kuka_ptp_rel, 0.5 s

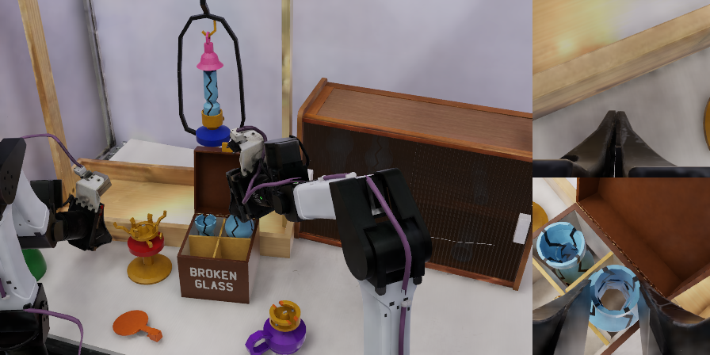R joints 39 101 68 9 -16 -10, 368 51 171, 49 77 -41, 85 -53 3, 33. L joints 21 88 20 36 30 18, 336 350 40, 86 -22 -47, -24 -97 0, 0. Camera -545 -301 884, 79 26 -55, 31 -95 0

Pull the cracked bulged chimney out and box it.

R: PTP_REL {A1 -0.02, A2 1.08, A3 -1.28, A4 2.21, A5 -0.24, A6 -0.04}
R: GRIP(0.0)
